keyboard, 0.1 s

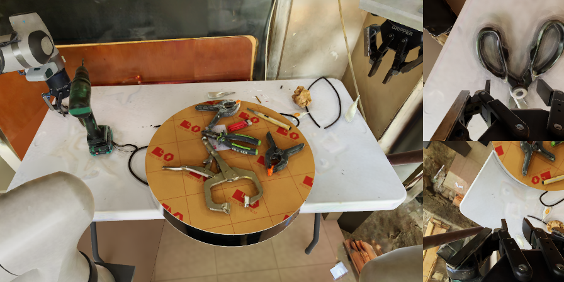R 368 351 504, 0 100 -1, -61 1 79, 31. L -521 679 760, 9 99 -11, 77 0 63, 73. Camera 694, -1 75 66, 100 1 0

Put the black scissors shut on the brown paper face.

R> x1 L> x40
